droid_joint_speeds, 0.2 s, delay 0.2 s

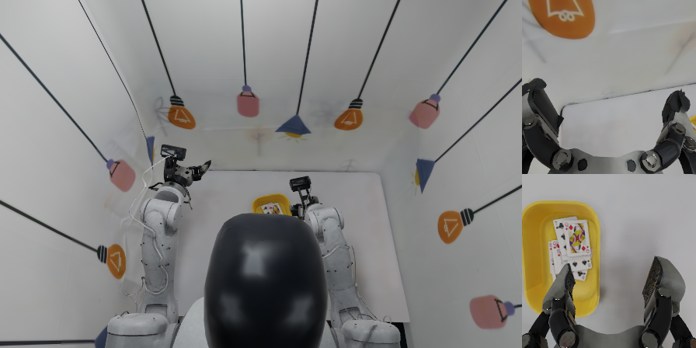R joints -71 -80 75 -113 -79 4 85, 467 -156 156, 56 16 -81, 27 -96 -1, 86. L joints 72 -83 -92 -117 76 -6 -54, 557 236 335, 94 -16 -29, -17 -99 -1, 120. Camera 26 -8 1228, 47 1 -88, 3 -100 1

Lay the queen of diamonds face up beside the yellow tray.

[0.52, -0.39, -0.39, 1.02, 0.19, 0.01, -0.01, 0.29, 0.00, 0.00, 0.00, 0.00, 0.00, 0.00, 0.00, 0.00]
